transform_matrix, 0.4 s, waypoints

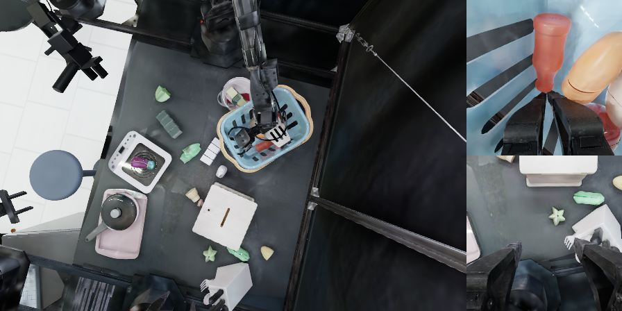R 95 -295 234, 7 41 -91, 99 -16 0, 57. L 267 175 28, 36 -19 -91, -64 66 -39, 0. Camera 145 48 758, -1 4 -100, 97 23 0
right matrix: 0.150 0.986 0.066 0.095 0.895 -0.164 0.415 -0.295 0.420 -0.003 -0.908 0.234; gripper: 0.057
left matrix: -0.676 -0.643 0.360 0.267 -0.728 0.658 -0.192 0.175 -0.113 -0.392 -0.913 0.028; gripper: 0.000

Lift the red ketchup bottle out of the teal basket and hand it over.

right matrix: 0.151 0.986 0.065 0.095 0.895 -0.164 0.414 -0.295 0.419 -0.004 -0.908 0.234
left matrix: -0.702 -0.646 0.299 0.252 -0.711 0.653 -0.261 0.149 -0.026 -0.396 -0.918 0.028
